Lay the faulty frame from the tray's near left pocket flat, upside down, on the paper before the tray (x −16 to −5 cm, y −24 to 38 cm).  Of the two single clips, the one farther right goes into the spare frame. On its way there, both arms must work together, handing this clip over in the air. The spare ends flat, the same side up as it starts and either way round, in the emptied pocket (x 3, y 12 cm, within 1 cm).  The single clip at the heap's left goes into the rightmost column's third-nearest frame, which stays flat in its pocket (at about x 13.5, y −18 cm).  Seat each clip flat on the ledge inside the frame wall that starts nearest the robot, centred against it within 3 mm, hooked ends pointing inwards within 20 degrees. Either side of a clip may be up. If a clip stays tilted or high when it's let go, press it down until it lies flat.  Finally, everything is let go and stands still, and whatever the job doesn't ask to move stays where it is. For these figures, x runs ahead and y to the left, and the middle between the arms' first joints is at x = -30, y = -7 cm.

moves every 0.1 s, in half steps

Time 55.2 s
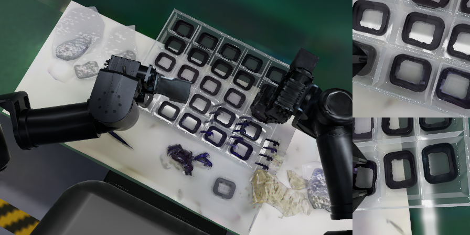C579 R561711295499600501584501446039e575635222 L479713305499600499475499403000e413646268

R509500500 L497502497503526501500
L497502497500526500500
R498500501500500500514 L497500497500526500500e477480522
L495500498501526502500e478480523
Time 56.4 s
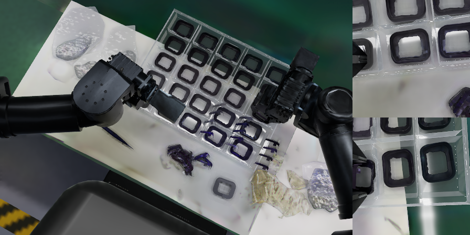C579 R562711295500600500584500446043e577632223 L479713304499600500442500418000e406641273

hold
hold
hold
hold
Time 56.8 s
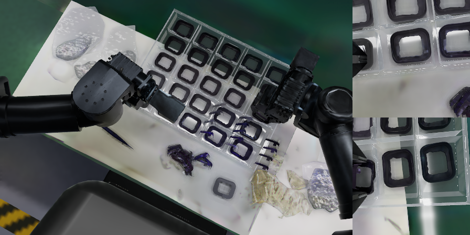C579 R562711295500600500584500446043e577632222 L479713304499600500442499418000e406641273

R498496496500506500460 L500488500
R495492494500512500460 L500476500
R494496492501508502471 L497466508501496497516
R495502494499502503490 L491466513501492497516
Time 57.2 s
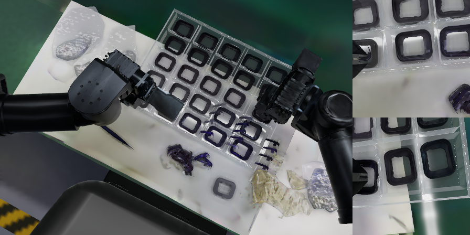C579 R561710295500600501581501442000e578633221 L477708305498600500444499417008e404640273

L489472514502490499512
R497504499e510490502 L491482513502494499500
R498506501e511488504 L491490513502496499500
R506506499 L490492511e491486513
